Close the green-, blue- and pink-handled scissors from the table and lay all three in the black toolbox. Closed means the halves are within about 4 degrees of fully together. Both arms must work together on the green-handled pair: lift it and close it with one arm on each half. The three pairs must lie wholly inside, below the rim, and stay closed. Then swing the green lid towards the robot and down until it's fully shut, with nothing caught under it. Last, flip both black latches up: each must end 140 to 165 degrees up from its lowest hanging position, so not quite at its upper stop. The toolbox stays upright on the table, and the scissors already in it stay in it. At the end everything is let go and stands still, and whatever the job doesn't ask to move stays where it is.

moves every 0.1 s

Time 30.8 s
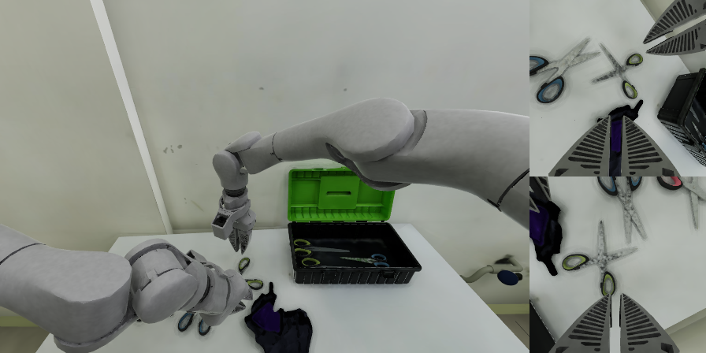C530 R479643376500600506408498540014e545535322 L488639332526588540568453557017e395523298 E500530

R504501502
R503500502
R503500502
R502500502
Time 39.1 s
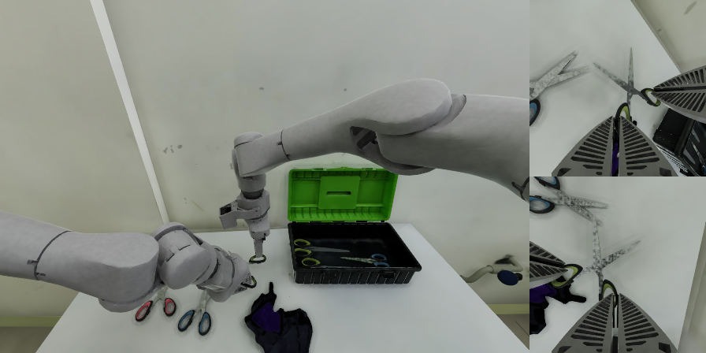C530 R495642371506600502481499598005e553530324 L486643347524588542565453560007e395527299 E500530

R507487494500512500495 L503488500
R505492496500507500495 L502492499
R506492495500507499495 L502492499501501500500
R506490494500511499495 L503489499
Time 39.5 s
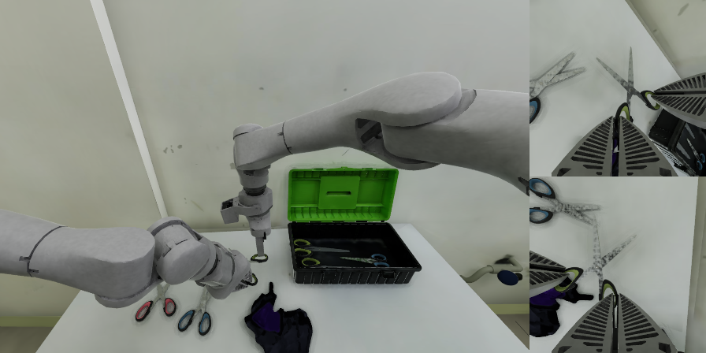C530 R497638369506600501495499600005e554529324 L487639346525587542566453559007e394525298 E500530

R507489494500512500495 L503488500500502500500
R507489494500512500495 L503488500
R507489492500513500495 L503488499
R506492492500511500495 L503491498
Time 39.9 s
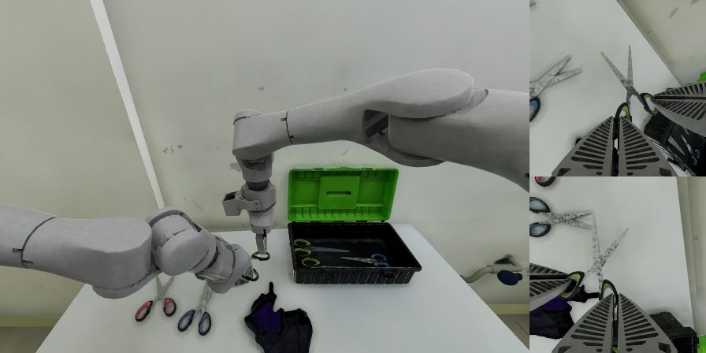C530 R499633366506600501513499599005e555528325 L488635346526587541567453558007e394523297 E500530

R507493491500512499495 L503491498500502500500
R507493490500515499495e499492500 L503490498
R507496491499511499495e499486500 L503492498
R506490497501512499495 L504490502
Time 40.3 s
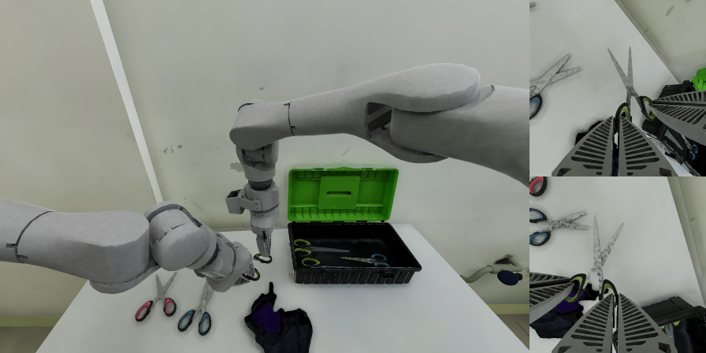C530 R501631362506600499531500595005e555526325 L489632345526588540568454557007e394521296 E500530

R505489494501515500495 L503489502501501500500
R505492497501510500495 L503492502
R505492497501511499495 L503492501501502499500
R505492492500516499495e502479498 L504492500
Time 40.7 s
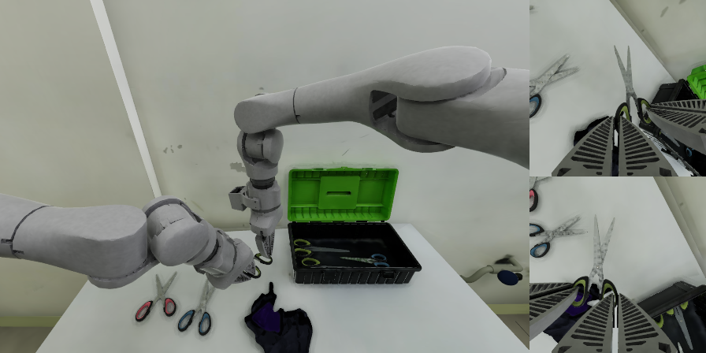C530 R502628358506600497548500587005e556521324 L490630345527588540568453556007e393520296 E500530

R505492492500518499495e504470497 L504492501e501492499
R501490496502518500495 L504491503501502500500
R500491496502517500495 L503492503
R501493494502517500495 L504494501
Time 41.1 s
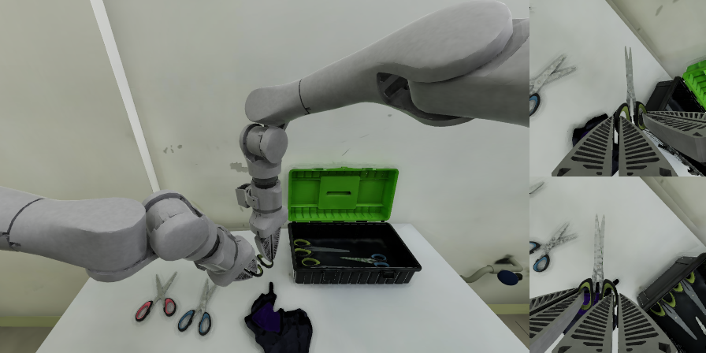C530 R503626354505600495570500571005e558511323 L491627345528588540569453555007e394517296 E500530

R500495493501517500495 L504496500501502500500
R500496494501517499495 L504497500
R500498497501510499495e498483495 L502498501
R498498500 L501498501
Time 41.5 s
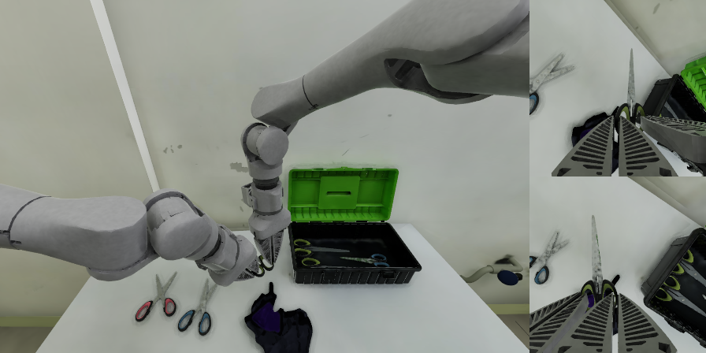C530 R504625352505600495582498557005e558504321 L492627344528587540570453554007e394517296 E500530

R497499500 L501498501
R498499499
R498499499
R498500499 L501499501500500500514
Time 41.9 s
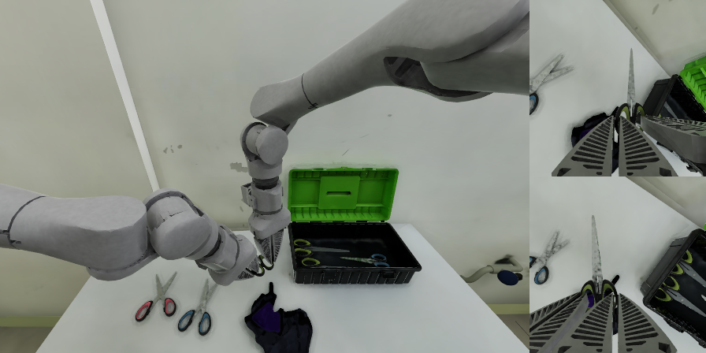C530 R504625352505600495582498557005e558503321 L492626345528587540570453554009e394517296 E500530

R498500499 L501500500500500500514
L500500500500500500508
hold
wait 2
L499497499
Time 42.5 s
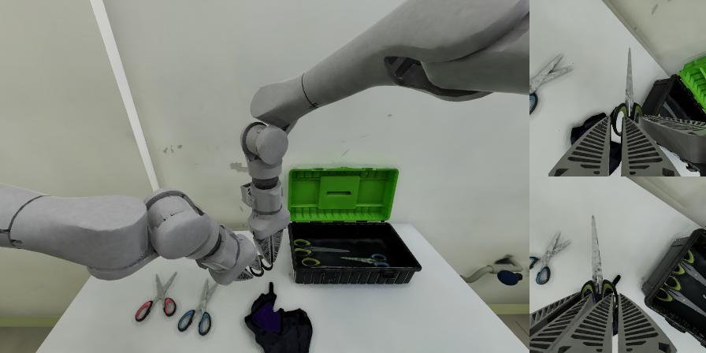C530 R503625352505600495582499557005e558503321 L492626345528587540570453553017e394517296 E500530

L499494498
L499493496
L498493496
L498494497
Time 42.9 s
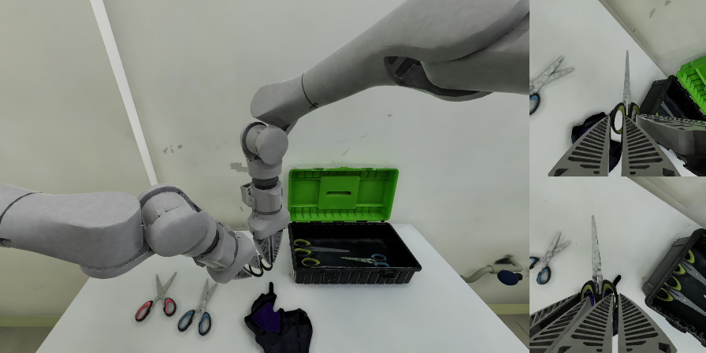C530 R503625352505600495582499557005e558503321 L492623344528587540570453553018e393516294 E500530

L499495497
L499496497
L499496497
L499496497
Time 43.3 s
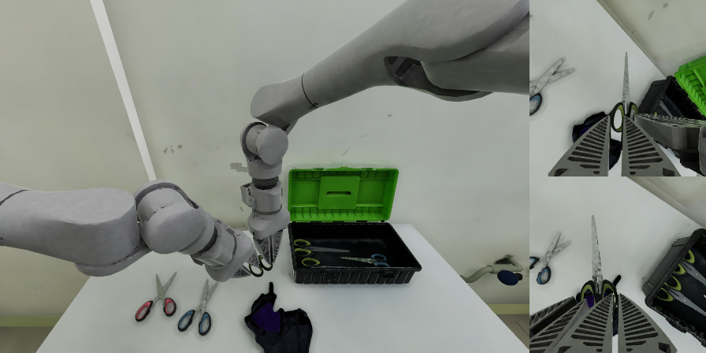C530 R503625352505600495582499557005e558503321 L491621344528587540570453553018e392515293 E500530

L499496497
L499497497
L500497497
L500497497
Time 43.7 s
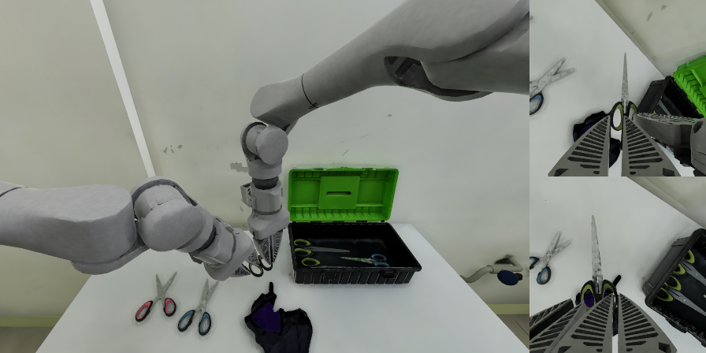C530 R503625352505600495582499557005e558503321 L491620343528587540570452553018e392514292 E500530

L499498497e500493498
L499498497e500492497
L500496499
L500498498
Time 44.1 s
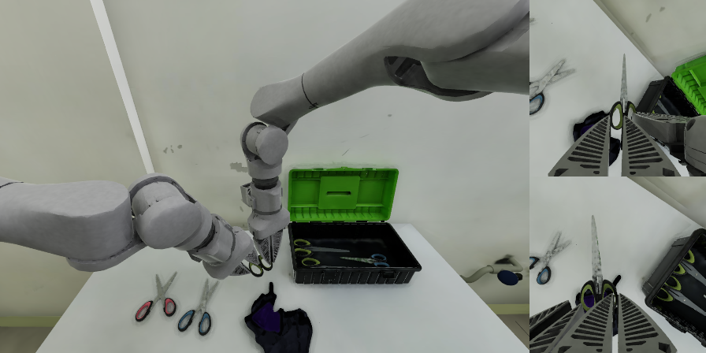C530 R503625352505600495582499557005e558503321 L491619343528587541570452553018e392512292 E500530

L499499497
L499499496
L499499496
L499499496
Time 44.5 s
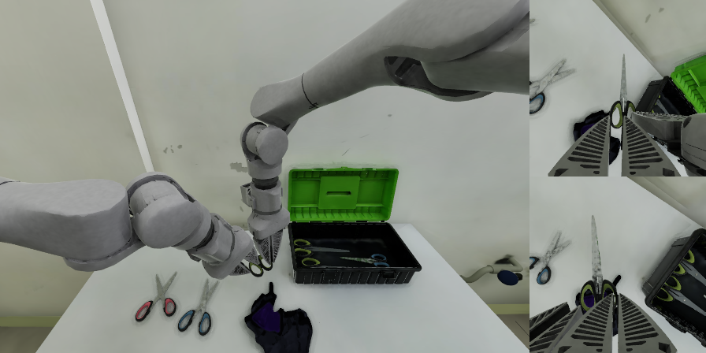C530 R503625352505600495582499557005e558503321 L491618343528587541570452553018e391512291 E500530

L499498497
L499499497
L500499498
L500500498
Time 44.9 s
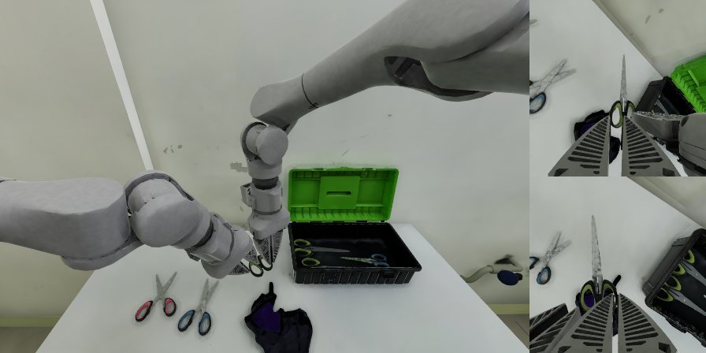C530 R503625352505600495582499557005e558503321 L491617343528587540570452553018e391512291 E500530

L500501498
L500501498
L500501498
L500501498
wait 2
R506500501 L496501499499502501525
R511500503 L491502498499503502525
R514500504 L488502500499502502513
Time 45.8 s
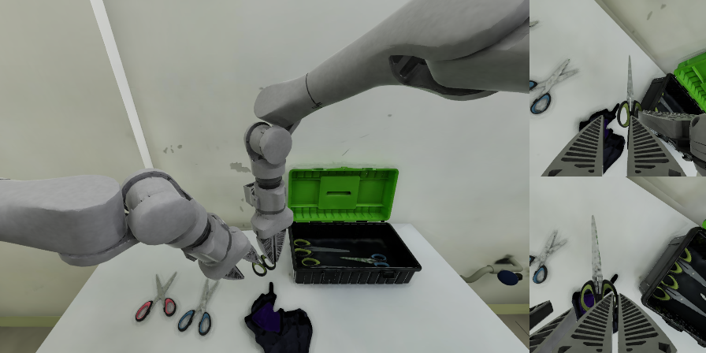C530 R506625352505600495582499557005e560503321 L489618341528588538573455552041e390511288 E500530

R514500503 L488501502499502502500
R515499503 L488502502500502502500
R514499503 L488502502500502502500e497493492
R514499503 L488502500499502502500e499490493
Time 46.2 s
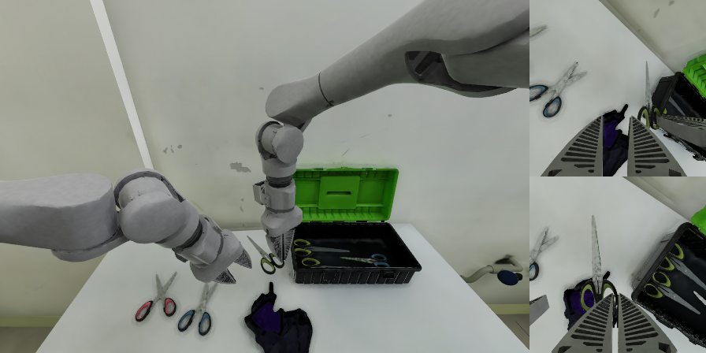C530 R512625354505600495582499557005e564502321 L484620340526590535576458550041e388511284 E500530

R510500502 L493496506
R511500501 L493498504500501502525
R513500501 L491501501499502502525
R515499502 L489502500499502502513
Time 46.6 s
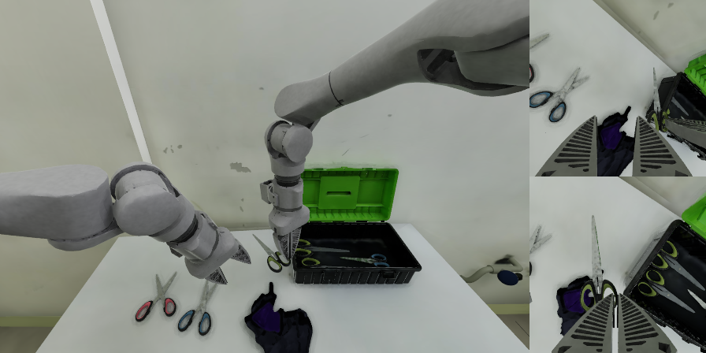C530 R516625355505600496582499557005e568502321 L481619340525591533578461548063e387509282 E500530

R515499501 L488502501499502502500e499492494
R515499501 L488502501499502503500e501488496
R515499501 L490497506501502502500
R516500501 L490500502500502502500
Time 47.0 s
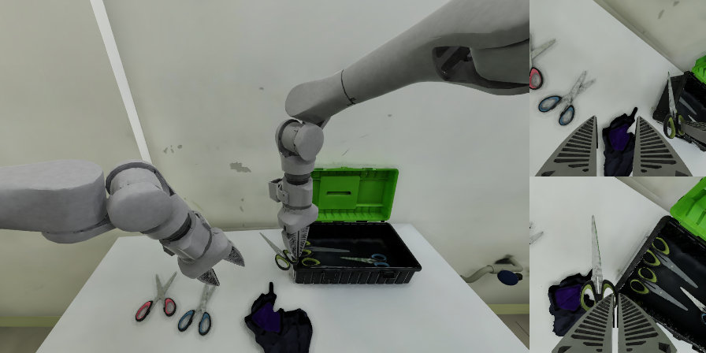C530 R522625357505600496582499557005e572502320 L477621340523592531581464546064e387506280 E500530

R511500500 L492501501e502490498
R511499499 L492502501500502502525e504486499
R514499500 L490497506501503503525
R516499501 L489499503500503502513
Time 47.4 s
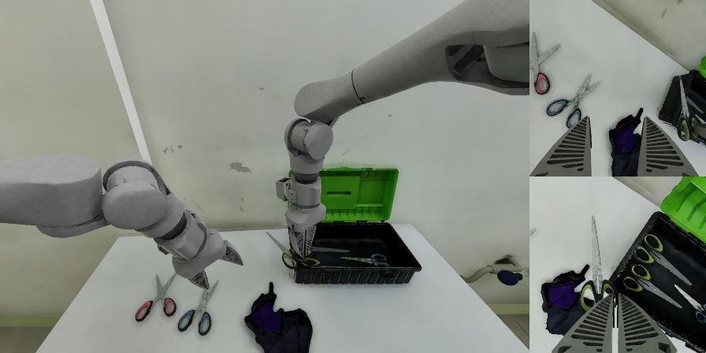C530 R527625358505600496582499557005e576502320 L473621339521593529584467544086e387503279 E500530

R515500501 L489502501499502502500
R515500501e509495496 L489502502499502502500e505485499
R516500500e509495496 L488503501499502503500e506482500
R515498501 L489497506501503503500
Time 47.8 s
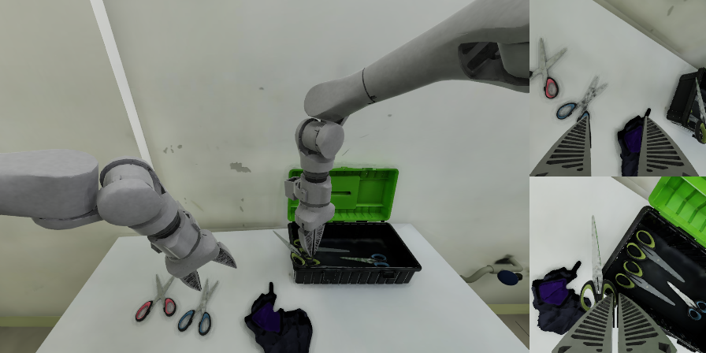C530 R533625359505600496582499557005e579501319 L469623339519595526586471542087e388500278 E500530

R510499500 L493500502
R511499500 L492502501500501502525
R513500501 L489503500499502502525e503491499
R515500501 L488504500499503502513e503490499
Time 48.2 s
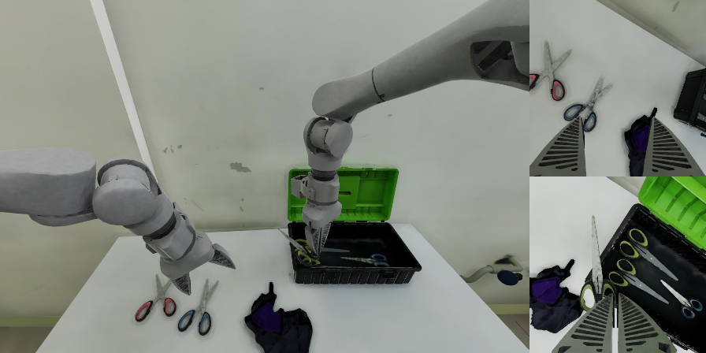C530 R538625360505600496582498557005e582501318 L466624338518595524588474540109e388499277 E500530

R515500500 L489500503500503503500
R515500499e509496496 L489501502500502503500
R515501499e508495496 L488503500499502503500
R514499502 L488504500499502502500
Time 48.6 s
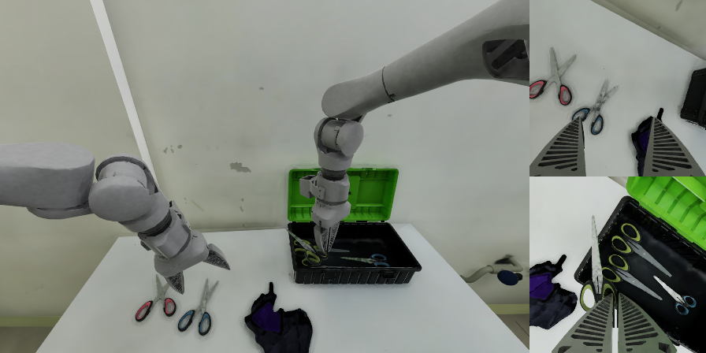C530 R544625361505600495582499557005e585501317 L462624338515596522590477537110e389497277 E500530

R510499501 L491503501
R511499500 L492502501500502502510
R514499500 L490503500500502502510e502495500
R515499501 L488505500499502502506
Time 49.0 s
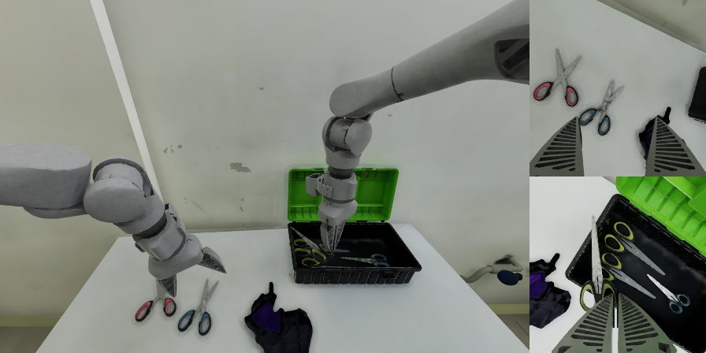C530 R548625362505600496582499557005e588501316 L458626337514597521592480535118e389496276 E500530

R515500500e506495495 L489502503500502502500
R515500500e506494495 L489503501500502502500
R513498504 L489504500500502502500
R513499504 L489504501500502502500
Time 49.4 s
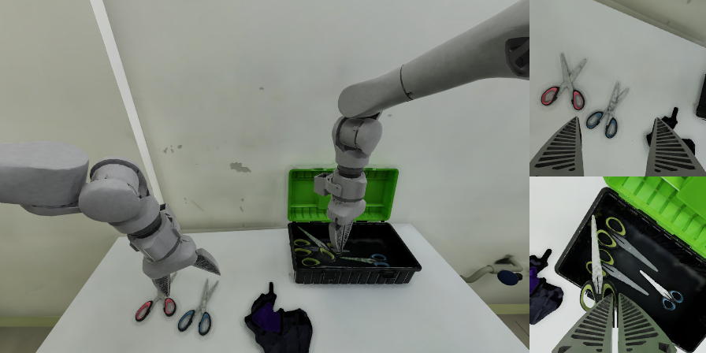C530 R554625363505600496582499557005e590501315 L454627337512597520593482532118e389496276 E500530

R510500501 L492503501
R511500500 L492503500499501501500
R514500501e504494496 L490504500
R516500501e504493495 L489505500500501502500
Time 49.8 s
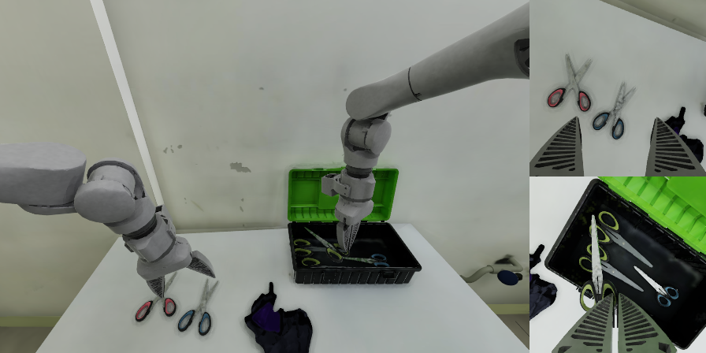C530 R560625363505600494582499557005e592501314 L451629337510598518594484530118e389496275 E500530

R513497505 L490504501500502502500e501498501
R513498505 L490505500
R514499504 L489505501500502502500
R515499503 L490504501
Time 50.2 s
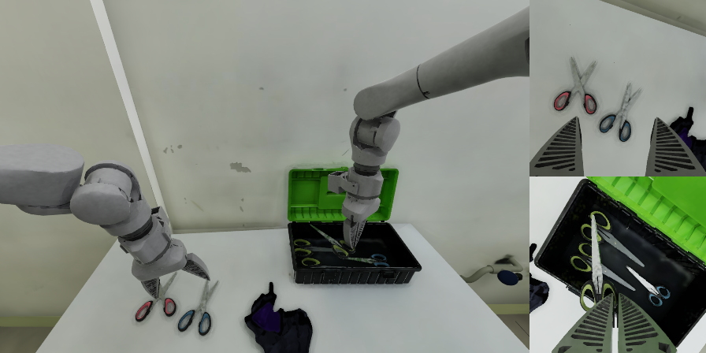C530 R564625366505600496582499558005e594500313 L447630336508598517595487528118e389495275 E500530

R511500500e503494496 L492504500
R511500500e502493496 L493503500499501501500
R510498504 L491504500e502498502
R513498504 L490506500499502501500
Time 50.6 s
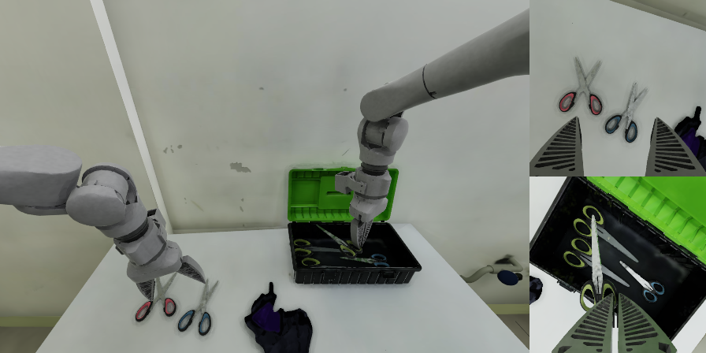C530 R570625366505600495582499557005e595499312 L444632336508598516596488527118e389495275 E500530

R514499504 L489505500500502502500
R514499505 L489505500500502502500
R515499504 L490506499
R515500503e504496496 L489506500499501502500
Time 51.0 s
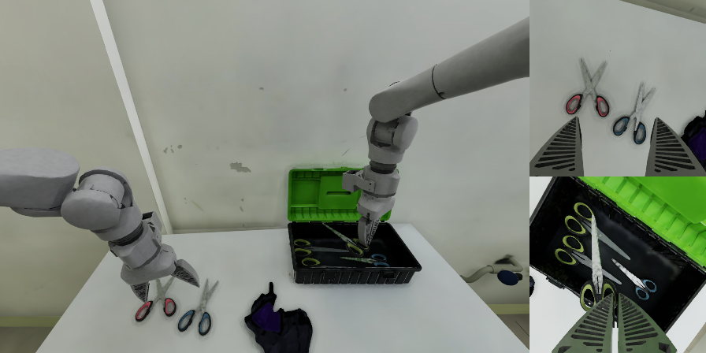C530 R576625367505600495582499557005e598500311 L439634335506599515597491524118e389495275 E500530

R510500502e502495497 L493503501
R508497505 L493504500499501501500
R512498505 L491505499499502501500
R514499505 L489506499
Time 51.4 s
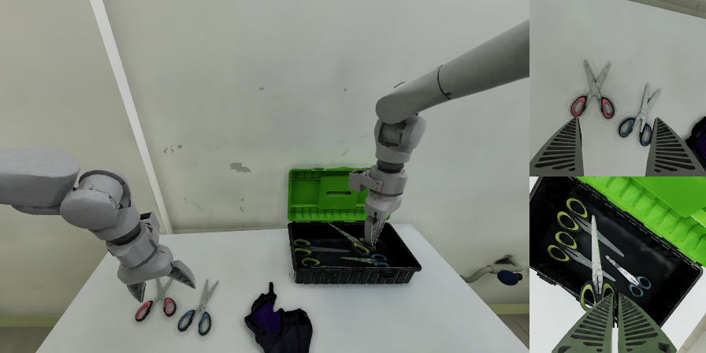C530 R580625368505600495582499557005e599499310 L436635335504599514597493523118e389495276 E500530

R514499505 L489507498500502502500
R514499504 L490505500
R514500503 L490506499499501501500
R513500503 L490506499499501501500
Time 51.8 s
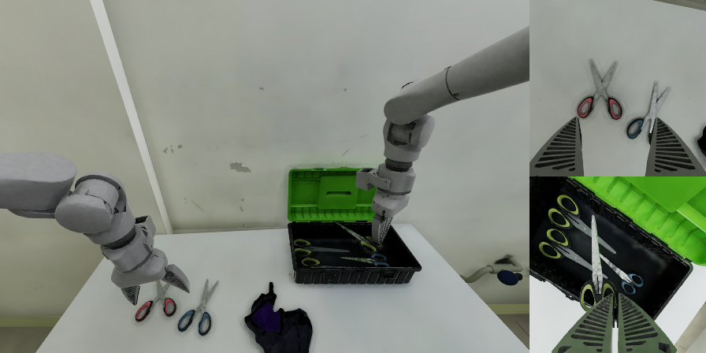C530 R585624369505600495582499557005e600500310 L433637335503599513598494521118e389496276 E500530

R510500503 L492505500
R509500503 L493504500500501501500
R509500503 L492504499499501501500
R509500502e508505497 L492505498499501502500
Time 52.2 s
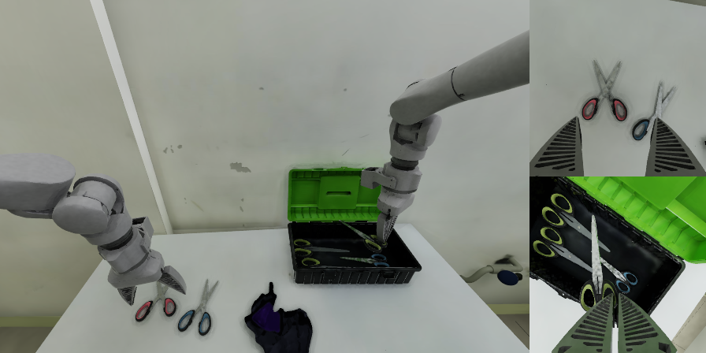C530 R590624371505600496582498558005e602500309 L430639334502599512598496519118e388497276 E500530

R509501502e508505497 L493505499
R508501499 L494504500
R507501499 L494503500500501501500
R507501500 L494503499
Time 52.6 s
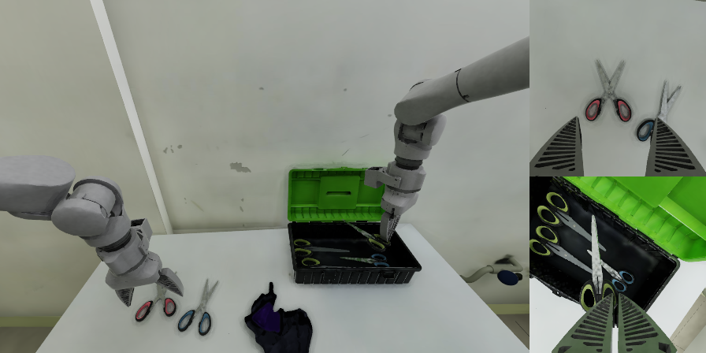C530 R592624371505600495582499557005e603502308 L428640334500599512598497518118e388498276 E500530

R507501500 L495503500
R506501501 L495503500
R505500501 L496504499499501500500
R504500501 L496503499
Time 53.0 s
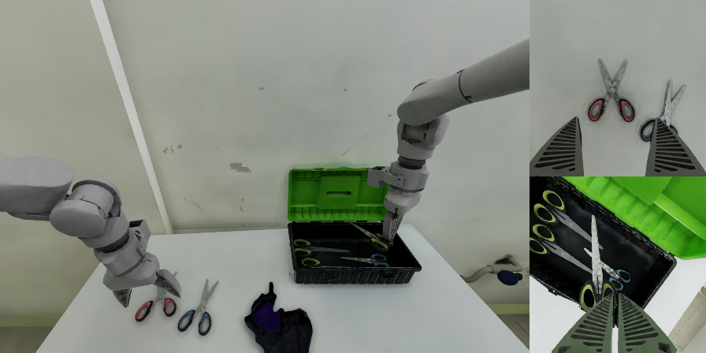C530 R595624372505600495582499557005e604502308 L426640334500599511598498517118e388498276 E500530

R504501500e506504497 L497502500
R504501500e506504497 L497502500
R504501498 L497502500500501501500
R503500499 L497502500
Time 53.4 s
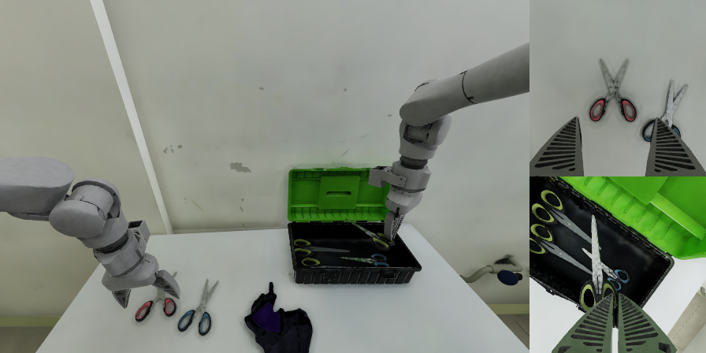C530 R596624372505600496582499557005e605503308 L426641334500599511599498517118e388498276 E500530

R503500499 L497502500
R504501499 L497501501
R504501499 L497502500
R504501499 L497502500
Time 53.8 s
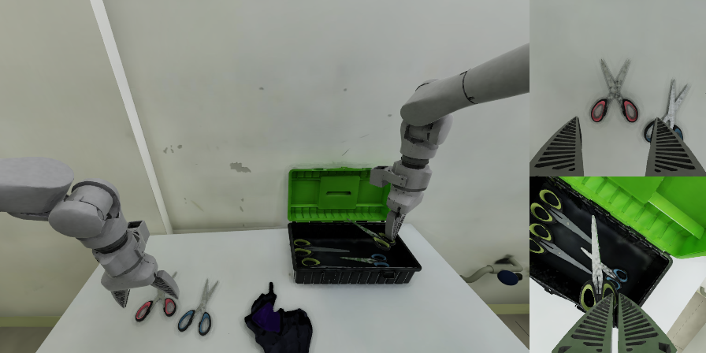C530 R597624372505600495582499557005e605503308 L425641334499599511599499516118e388498276 E500530

R504501499 L497502500
R504501500 L497502500
R504501501 L497502500500500501500
R504501500 L497502500
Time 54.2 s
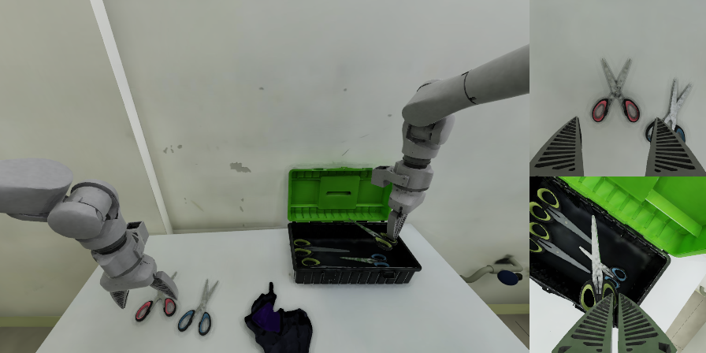C530 R598624373505600495582499557005e605503308 L424642333499599510599499516118e388499276 E500530

R502501500 L498502500
L498501501
L498500502
hold
Le498504498
Le498504498
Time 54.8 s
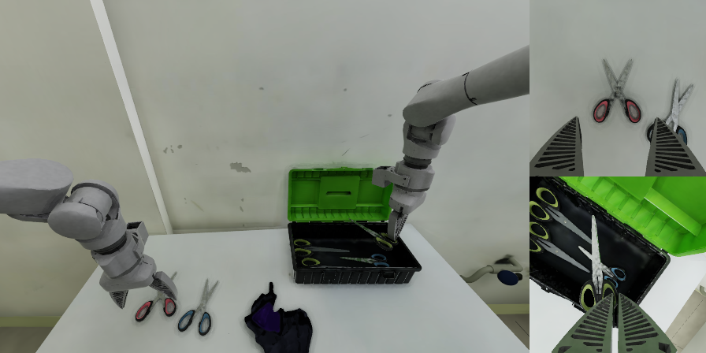C530 R598624372505600495582499557005e605504308 L424642334499599511599500516118e387499276 E500530

hold
hold
hold
R500506500 L500505502
R500512500501499500495 L500509504
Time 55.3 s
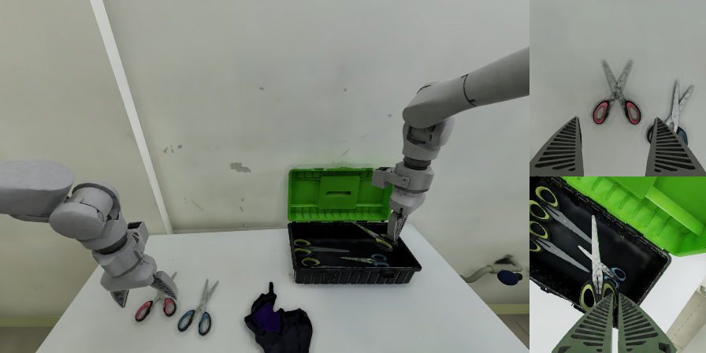C530 R599626373505600495582499558005e605504308 L424643334499599511599500516119e387500277 E500530

R501515500 L499512503
R498515498 L498511504
R496516498 L499511505
R496516499 L499511506e499511506
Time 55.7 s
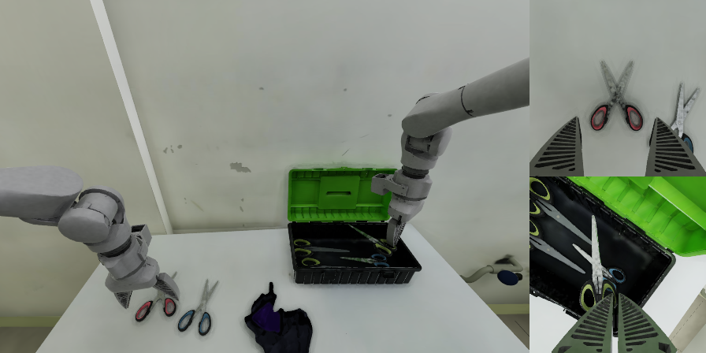C530 R599632372505600496581498558005e606507308 L423647337499599511599500516119e388502280 E500530

R497516499 L499512505e498513505
R498511500e503512501 L499512498
R497511500e503512501 L499508497
R503514497 L500505500
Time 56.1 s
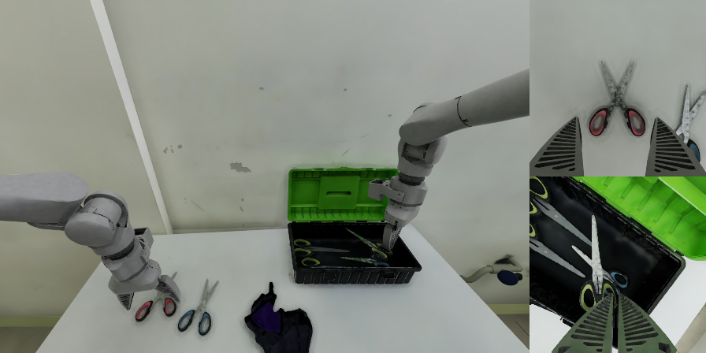C530 R598637373504600496581499558005e607511309 L423650337499599510599500516119e388505282 E500530

R503516497 L500504502
R500515500 L500504502
R499515500 L500505502
R498515500 L501505502e498507500
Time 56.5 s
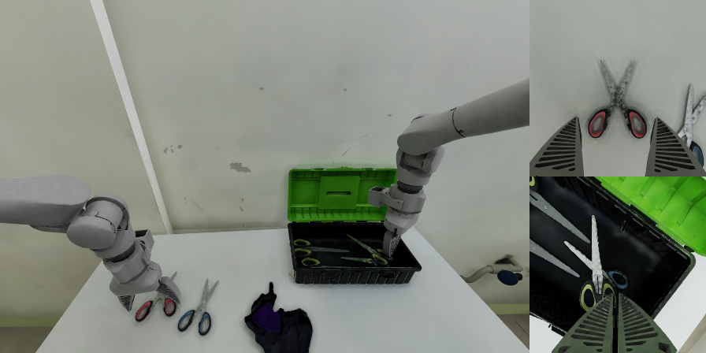C530 R600643372505600496581498558005e607515310 L423652338499599511599500516119e388505283 E500530

R497515500 L500504501e497508499
R497512500 L499505497
R497511500 L500506498
R497511501 L500507500
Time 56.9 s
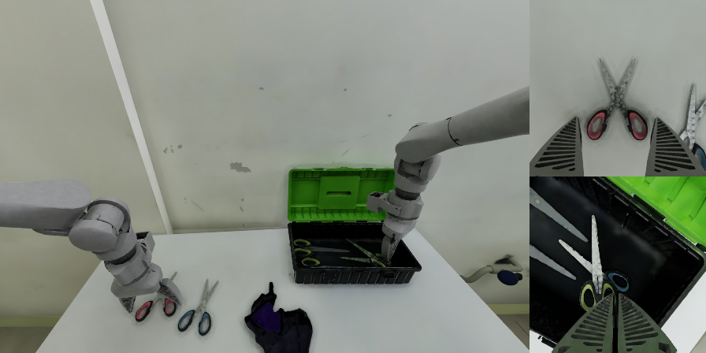C530 R600648372505600496581498558005e607518311 L423654337499599510599500516119e388507283 E500530

R497507501500501501514 L500504501500500500460
R497503500500501501512 L500501502500500500460
R496500500500500501509 L501500502500499500460
R496500500 L501500500500499500479
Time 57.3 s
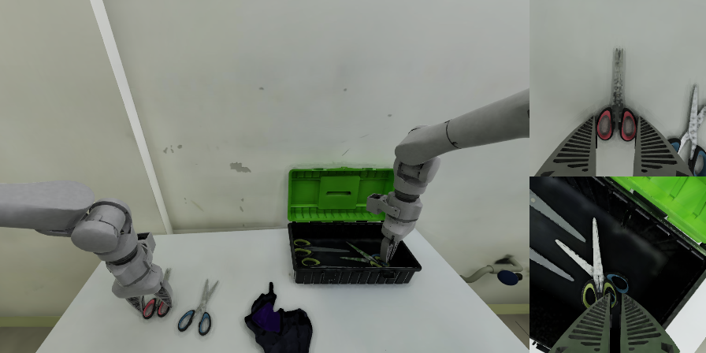C530 R600649372505600496582498558015e607519311 L423655337498599510599500516063e388507284 E500530

R497500500 L500500501500500500488
R497500500 L501500501500500500495
R498500500 L501500500500500500495e498503497
R498500500 L501500500500500500495e497503496
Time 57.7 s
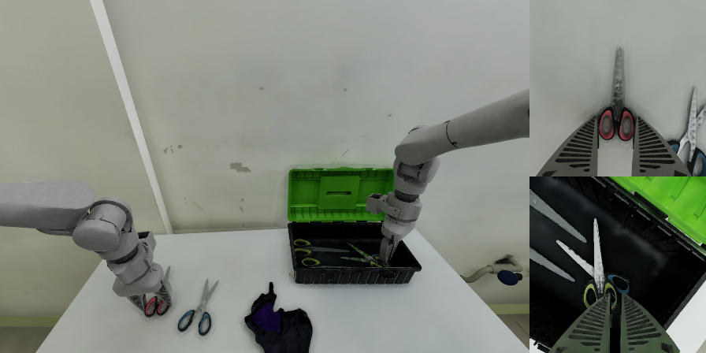C530 R599649372505600496581499558015e606519311 L423654338498599511599500516060e388508284 E500530

R498497500 L500495498500500500505
R498494500 L500488500500501500500
R499492500 L501485500500502500500
R500491499 L502484500
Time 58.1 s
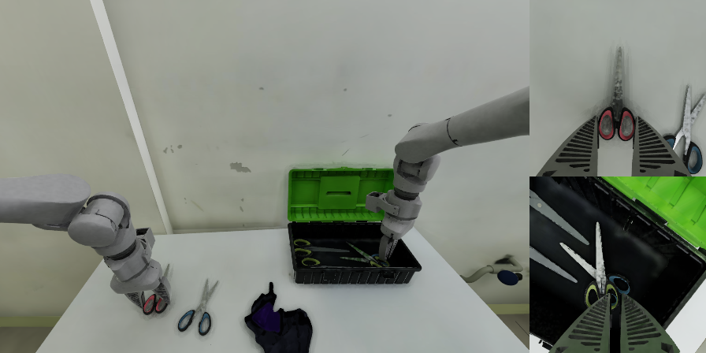C530 R598647373504600496581499558015e607518311 L423650338498599511599500514060e387507281 E500530

R501491498 L502484500500501499500
R502492498 L502485500500502499500
R502494498 L501489500
R503491498 L503491501501506500500
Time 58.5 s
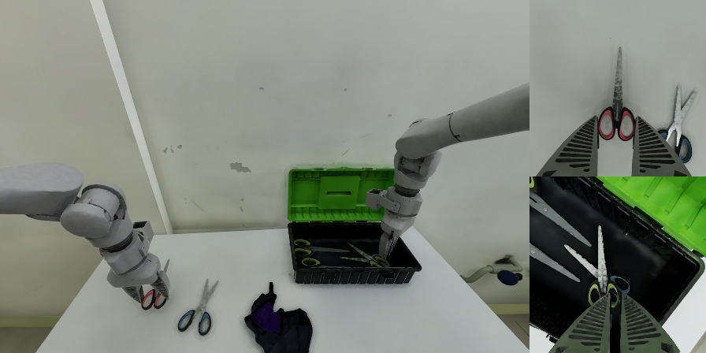C530 R598644373504600496581499558015e607516310 L424645338499599511599500511060e387505279 E500530

R503486498 L504491501501511500500e502492498
R503484499e504496496 L505490501501512500500e502492499
R504484499e504496496 L505488503501513500500
R504485498 L506489502501513499500
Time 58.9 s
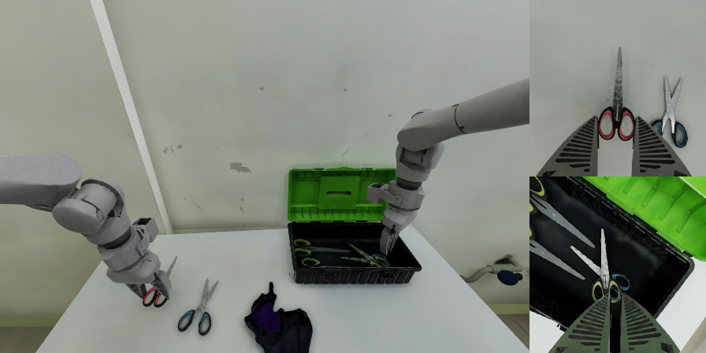C530 R597639373503600496581500558015e608514309 L426642338502599512600499494060e387502278 E500530

R504484499 L505489503501513500500
R505484500501501500500 L505488504502513500500
R505484500501501501500 L506488504502514500500e498500496
R506485500501501501500 L507489503501512499500
